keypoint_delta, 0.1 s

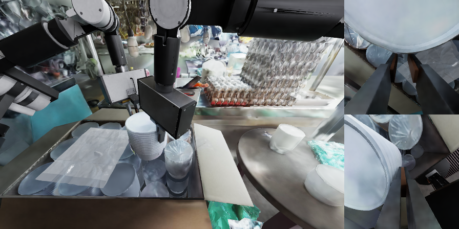R -34 252 251, -10 99 11, 69 15 -71, 0. L -138 252 360, 11 99 -11, -72 0 -69, 17. Base. Camera 450, 0 55 83, 100 0 0

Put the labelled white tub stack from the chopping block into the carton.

R498505501 L499505501503499503497499497
